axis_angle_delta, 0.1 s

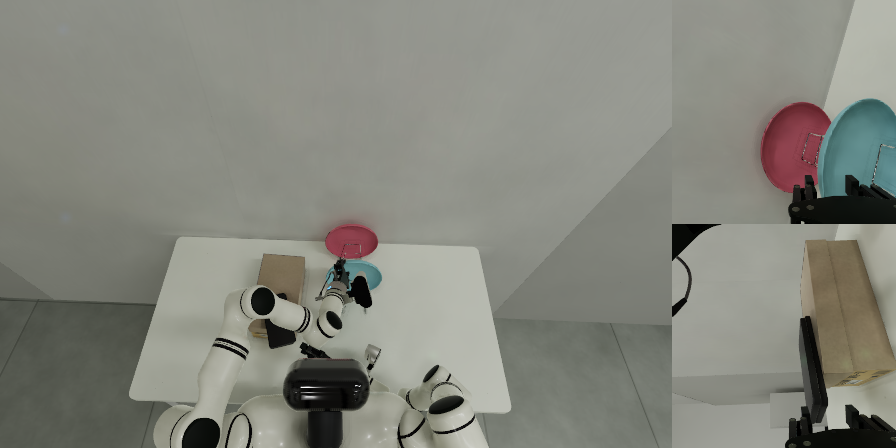R 268 59 115, 52 85 0, 0 -1 -100, 41. L 494 -64 210, 80 -19 -57, -60 -28 -75, 37. Camera -83 -3 1300, 57 -3 -82, -2 -100 2

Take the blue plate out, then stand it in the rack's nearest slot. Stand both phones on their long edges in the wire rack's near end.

right position: 0.1 0.4 0.0; rotation: -0.05 -0.08 -1.00 0.9; gripper: 4.0
left position: 0.4 0.0 -0.2; rotation: 0.34 -0.94 -0.08 0.2; gripper: 3.6
